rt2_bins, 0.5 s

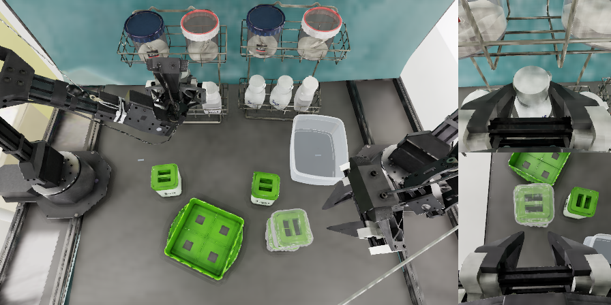R -155 -190 224, -7 58 -81, 99 10 -1, 30. L 246 128 181, 96 -3 -29, -4 -100 -2, 39. Camera -258 -1 701, 45 0 -89, -2 -100 -1

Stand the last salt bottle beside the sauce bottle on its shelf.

0 128 128 128 128 128 128 138 125 129 113 125 127 130 150
